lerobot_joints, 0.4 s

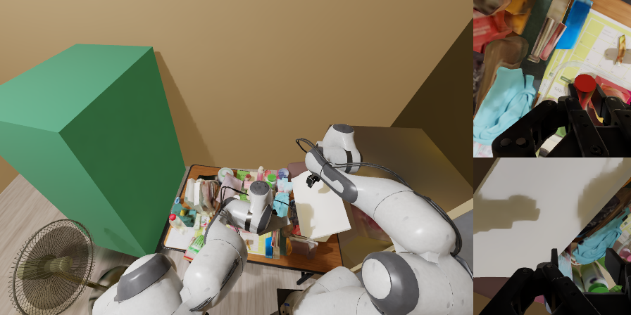R joints 35 -19 -38 -129 -13 113 -38, 467 -361 321, 0 0 -100, -65 76 0, 54. L joints 41 -30 -92 -132 -49 134 -40, 316 -133 180, 5 -16 -99, -33 93 -17, 22. Camera -102 -3 1123, 66 2 -75, 5 -100 2
{"right_j1.pos": 34.8, "right_j2.pos": -19.4, "right_j3.pos": -38.3, "right_j4.pos": -128.5, "right_j5.pos": -13.5, "right_j6.pos": 113.3, "right_j7.pos": -37.7, "right_grip.pos": 62, "left_j1.pos": 40.5, "left_j2.pos": -30.3, "left_j3.pos": -92.4, "left_j4.pos": -132.4, "left_j5.pos": -49.0, "left_j6.pos": 134.1, "left_j7.pos": -40.5, "left_grip.pos": 25}

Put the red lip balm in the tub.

{"right_j1.pos": 34.8, "right_j2.pos": -19.3, "right_j3.pos": -38.3, "right_j4.pos": -128.5, "right_j5.pos": -13.5, "right_j6.pos": 113.3, "right_j7.pos": -37.7, "right_grip.pos": 61, "left_j1.pos": 68.9, "left_j2.pos": -30.8, "left_j3.pos": -110.6, "left_j4.pos": -118.2, "left_j5.pos": -50.6, "left_j6.pos": 122.6, "left_j7.pos": -34.2, "left_grip.pos": 1}
